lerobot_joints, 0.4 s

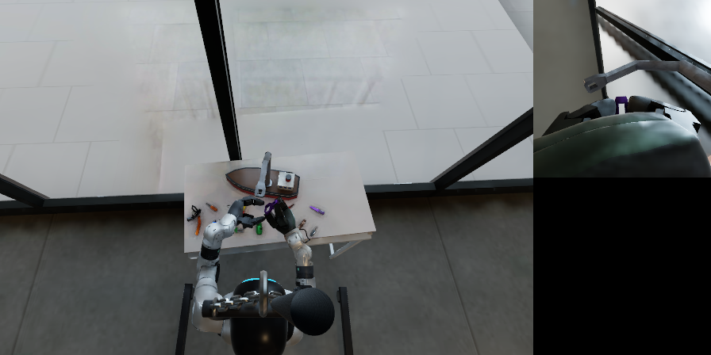R joints -12 -1 -3 -6 74 30 -8, 329 -56 230, 36 30 88, 92 5 -39, 13, tips -28 76 130, -23 90 127, -57 44 58. L joints -37 15 -1 -13 -50 78 23, 317 -6 205, 9 -99 13, 90 3 -44, 59, tips 27 43 123, 28 110 128, 50 34 46. Camera 26 -8 1100, 42 -2 -91, -2 -100 1
{"right_j1.pos": -12.1, "right_j2.pos": -1.3, "right_j3.pos": -2.7, "right_j4.pos": -6.4, "right_j5.pos": 74.3, "right_j6.pos": 29.5, "right_j7.pos": -8.1, "right_grip.pos": 13, "right_thumb_x.pos": -28.0, "right_thumb_y.pos": 76.3, "right_thumb_z.pos": 129.6, "right_index_x.pos": -22.7, "right_index_y.pos": 90.0, "right_index_z.pos": 127.3, "right_middle_x.pos": -57.2, "right_middle_y.pos": 43.9, "right_middle_z.pos": 57.7, "left_j1.pos": -36.8, "left_j2.pos": 15.0, "left_j3.pos": -1.4, "left_j4.pos": -13.2, "left_j5.pos": -50.1, "left_j6.pos": 77.8, "left_j7.pos": 23.0, "left_grip.pos": 63, "left_thumb_x.pos": 27.5, "left_thumb_y.pos": 43.0, "left_thumb_z.pos": 122.8, "left_index_x.pos": 27.9, "left_index_y.pos": 110.1, "left_index_z.pos": 128.1, "left_middle_x.pos": 49.7, "left_middle_y.pos": 34.2, "left_middle_z.pos": 46.3}

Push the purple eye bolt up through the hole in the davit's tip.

{"right_j1.pos": -12.1, "right_j2.pos": -1.3, "right_j3.pos": -2.7, "right_j4.pos": -6.4, "right_j5.pos": 74.3, "right_j6.pos": 29.5, "right_j7.pos": -8.1, "right_grip.pos": 0, "right_thumb_x.pos": -28.0, "right_thumb_y.pos": 76.2, "right_thumb_z.pos": 129.6, "right_index_x.pos": -23.0, "right_index_y.pos": 90.8, "right_index_z.pos": 127.6, "right_middle_x.pos": -57.2, "right_middle_y.pos": 43.9, "right_middle_z.pos": 57.7, "left_j1.pos": -37.0, "left_j2.pos": 14.3, "left_j3.pos": -5.2, "left_j4.pos": -11.8, "left_j5.pos": -47.8, "left_j6.pos": 71.7, "left_j7.pos": 21.1, "left_grip.pos": 59, "left_thumb_x.pos": 27.6, "left_thumb_y.pos": 42.3, "left_thumb_z.pos": 122.8, "left_index_x.pos": 28.0, "left_index_y.pos": 110.8, "left_index_z.pos": 128.1, "left_middle_x.pos": 49.7, "left_middle_y.pos": 34.2, "left_middle_z.pos": 46.3}
